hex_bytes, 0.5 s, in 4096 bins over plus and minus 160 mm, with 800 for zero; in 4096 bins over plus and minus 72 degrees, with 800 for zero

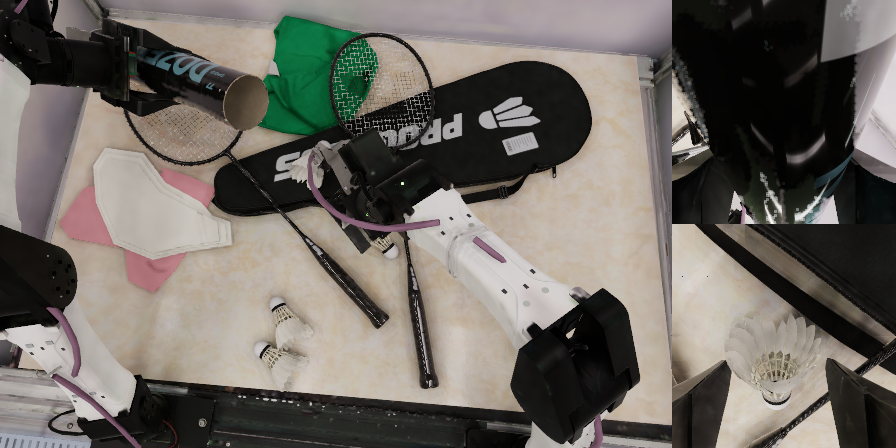R 69 728 189, -18 96 21, 76 0 65, 68. L -229 554 369, 64 67 38, 18 -61 77, 62. Camera 771, 0 97 25, 100 0 0

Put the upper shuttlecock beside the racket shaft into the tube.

7FC80A80A7FD7FC7FA556800800800800800800C1E
